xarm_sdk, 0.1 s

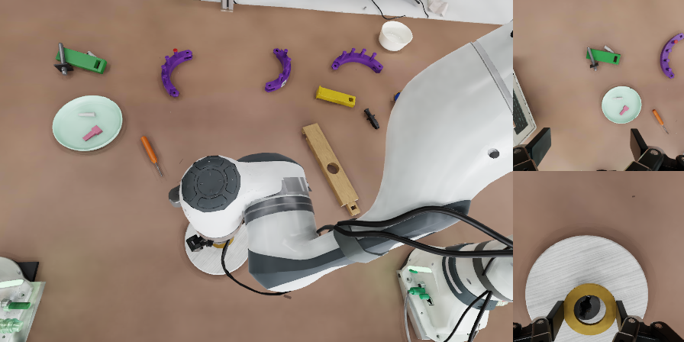R 103 20 61, 2 -1 -100, 51 -86 2, 61. L 575 491 475, -7 1 -100, -8 -100 0, 88. Camera -3 7 706, 38 -11 -92, -4 -99 10
right.set_servo_cartesian([103.1, 19.9, 61.1, 179.1, -0.5, 30.7])
right.set_gripper_position(591)
left.set_servo_cartesian([575.2, 491.2, 475.4, -179.9, 3.9, -4.4])
left.set_gripper_position(850)

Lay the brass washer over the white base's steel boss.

right.set_servo_cartesian([101.2, 23.8, 55.3, 180.0, -0.8, 30.2])
right.set_gripper_position(202)
left.set_servo_cartesian([575.2, 491.3, 475.4, -179.9, 3.9, -4.4])
